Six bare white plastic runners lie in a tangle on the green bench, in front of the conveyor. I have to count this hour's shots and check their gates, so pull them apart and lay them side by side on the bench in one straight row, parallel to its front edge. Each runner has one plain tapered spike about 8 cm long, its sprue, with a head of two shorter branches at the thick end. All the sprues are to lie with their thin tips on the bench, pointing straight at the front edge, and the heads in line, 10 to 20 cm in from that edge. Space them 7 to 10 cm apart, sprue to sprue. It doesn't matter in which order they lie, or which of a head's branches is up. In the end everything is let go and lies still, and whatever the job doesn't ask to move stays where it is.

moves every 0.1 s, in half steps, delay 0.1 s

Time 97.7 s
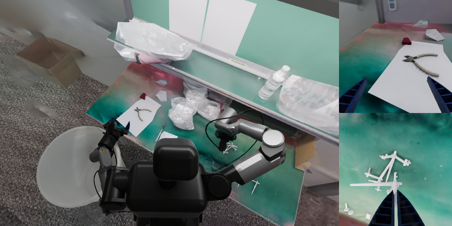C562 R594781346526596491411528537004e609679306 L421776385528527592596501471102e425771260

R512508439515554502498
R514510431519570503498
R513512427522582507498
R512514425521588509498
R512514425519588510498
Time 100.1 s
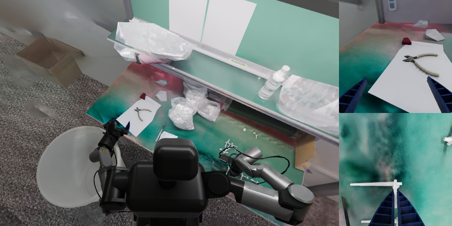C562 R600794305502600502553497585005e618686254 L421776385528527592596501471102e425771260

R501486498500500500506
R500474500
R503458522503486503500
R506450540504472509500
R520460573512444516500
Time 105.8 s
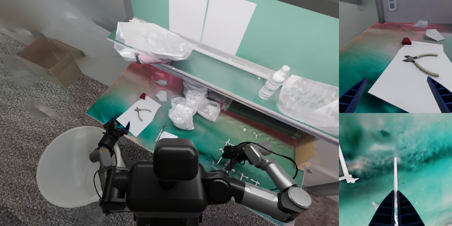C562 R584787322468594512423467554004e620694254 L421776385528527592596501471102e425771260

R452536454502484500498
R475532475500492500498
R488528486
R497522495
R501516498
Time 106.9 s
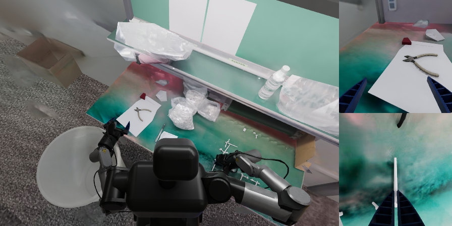C562 R576796315468594510417467545005e619694253 L421776385528527592596501471102e425771260

R504490499500500500507
R508480498
R515464502503492495500
R518454508506484490500
R519464526511460477500
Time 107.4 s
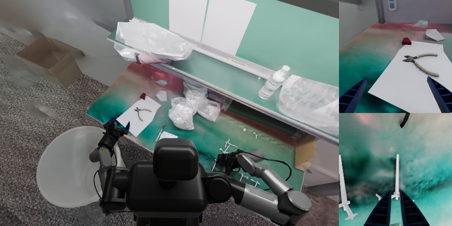C562 R579791315469595510414468541013e619694252 L421776385528527592596501471102e425771260

R520476540514438464500
R514484548510422458500
R511490547506418457500
R509492545498416457500
R509494543494418458500
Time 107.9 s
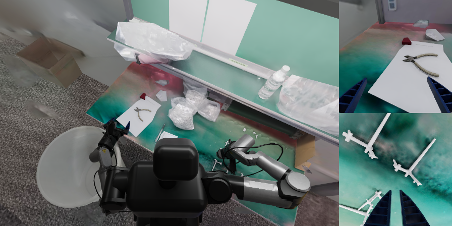C562 R585786325498600507402499482013e620686269 L421776385528527592596501471102e425771260

R513494544491430465500
R512496538489444472500
R512498532493462479500
R508498525495476487500
R505498511497488495500
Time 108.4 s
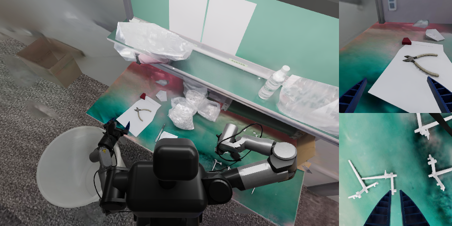C562 R588785335520598504426518436013e615678294 L421776385528527592596501471102e425771260

R501500506
hold
hold
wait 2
R502510500
R504520501
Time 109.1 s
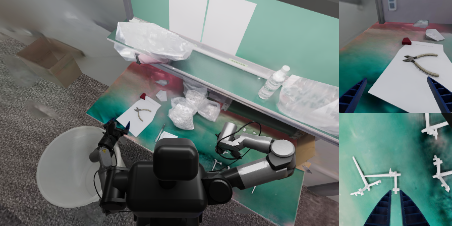C562 R588786336522598504428519433013e614677296 L421776385528527592596501471102e425771260

R508532498
R510538498
R509534496
R509526494
R507518494
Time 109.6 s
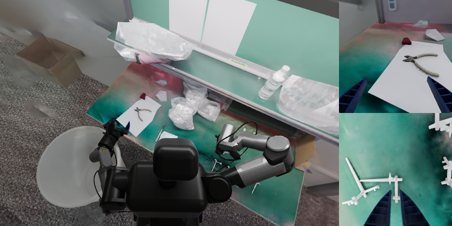C562 R590793337522598505428519433013e613679300 L421776385528527592596501471102e425771260

R505514497
R501508498500502498487
R501502498500502498487
hold
hold
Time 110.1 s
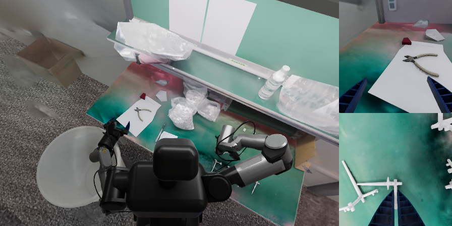C562 R590795337522597504428520434004e612679302 L421776385528527592596501471102e425771260

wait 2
R499492496
R499484496
R498476499
R498470500
R496456501
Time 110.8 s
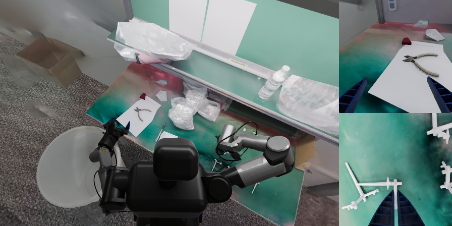C562 R591792335523597503428519433004e613678299 L421776385528527592596501471102e425771260

R496442501
R497450505
R498464507
R497482505
R497494505
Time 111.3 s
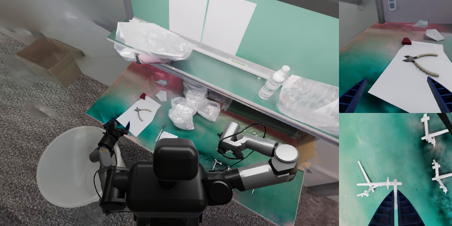C562 R590781335523597504428519433004e615678292 L421776385528527592596501471102e425771260

hold
hold
R492498500503510503497
R485498498505520505497
R474494496506542509497
R468492494509560512497
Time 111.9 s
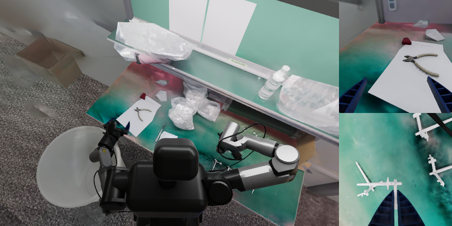C562 R588781334520598503419519444004e616678291 L421776385528527592596501471102e425771260

R466492496511576512497
R465492492510588514497
R468492494508590515497
R468492494508592515497
R469494493505594513497
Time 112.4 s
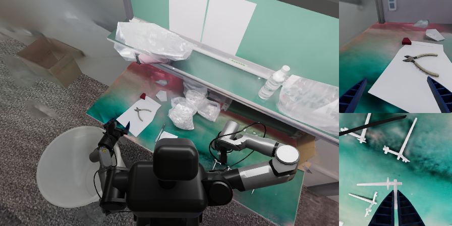C562 R580779331509600499402509519004e615677291 L421776385528527592596501471102e425771260

R469496491501594514497
R471498493499594513497
R474498494497594511497
R471504493492594510497
R471508493490594511497
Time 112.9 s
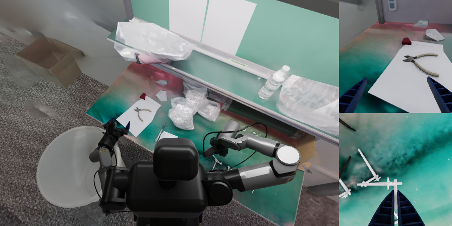C562 R571779328495600496453501588004e615677291 L421776385528527592596501471102e425771260

R475516490488594509497
R476524487485596508497
R481532488481590507497
R485540489479586507497
R492546494484564504497
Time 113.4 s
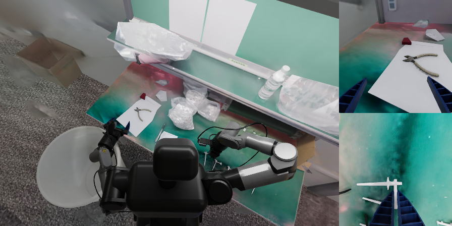C562 R563784326482598493537513592004e615678294 L421776385528527592596501471102e425771260

R496548493488540503497
R501540494494520501497
R503534495498506499497
R501524498
R503518497
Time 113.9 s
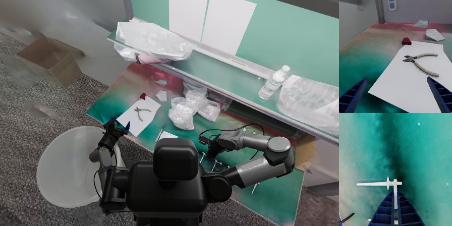C562 R562793326478597492559520579004e613679299 L421776385528527592596501471102e425771260

R504510499
R504504499
hold
hold
R502500501500500500514
